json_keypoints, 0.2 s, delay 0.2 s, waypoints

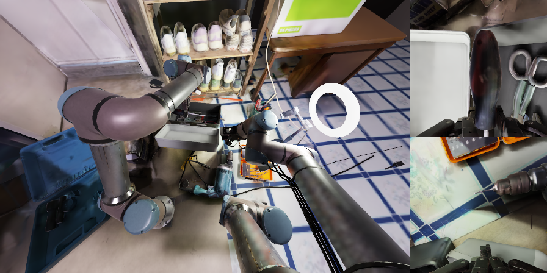R 397 -94 153, 22 36 -91, -90 42 -5, 0. L 595 165 150, -47 4 -88, 88 -6 -47, 31. Camera 77 -3 770, 47 5 -88, 5 -100 -3
{"right": {"points": [370.8, -137.3, 262.1, 406.5, -98.3, 153.9, 388.4, -89.9, 152.9]}, "left": {"points": [651.7, 159.8, 255.5, 617.5, 163.0, 137.7, 572.7, 166.2, 161.9]}}

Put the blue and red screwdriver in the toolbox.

{"right": {"points": [371.4, -137.1, 262.7, 406.8, -98.5, 154.2, 388.3, -89.8, 153.2]}, "left": {"points": [651.9, 160.6, 219.2, 604.0, 165.0, 108.8, 586.4, 166.4, 118.3]}}
